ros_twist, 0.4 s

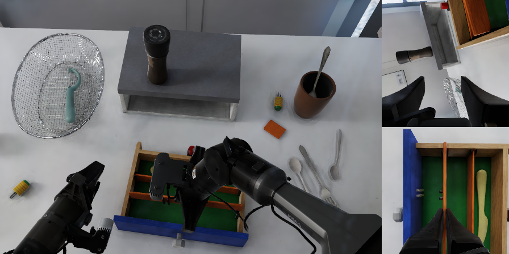R 270 13 88, 4 33 -94, 99 -11 0, 4. L 284 180 143, 88 -35 -33, -23 28 -93, 54. Camera 5 7 861, 49 -1 -87, 2 -100 3

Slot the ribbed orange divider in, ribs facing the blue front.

right_twist: {linear: {x: 0.000, y: 0.008, z: -0.003}, angular: {x: 0.00, y: 0.00, z: 0.00}}
right_gripper: {position: 0.000}
left_twist: {linear: {x: 0.000, y: 0.000, z: 0.000}, angular: {x: 0.00, y: 0.00, z: 0.00}}
left_gripper: {position: 0.054}
